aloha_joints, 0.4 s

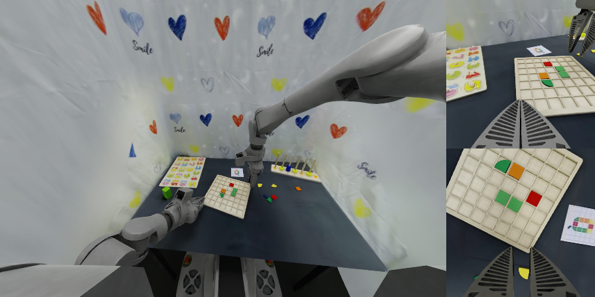R joints 45 -18 -141 -91 61 -34 42, 370 -126 41, 0 -2 -100, 99 12 0, 31. L joints 110 24 -1 -148 -15 50 -7, 275 132 26, 74 -34 -58, -42 -91 -1, 0. Base. Camera -116 25 582, 84 1 -54, 0 -100 0
[1.920, 0.420, -0.016, -2.582, -0.258, 0.869, -0.126, 0.00, 0.778, -0.315, -2.457, -1.593, 1.056, -0.587, 0.728, 0.25, 0.000, 0.000, 0.000]

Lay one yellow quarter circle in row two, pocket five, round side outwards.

[1.920, 0.420, -0.016, -2.582, -0.258, 0.869, -0.126, 0.00, 0.789, -0.407, -2.593, -1.544, 0.745, -0.185, 0.817, 0.26, 0.000, 0.000, 0.000]
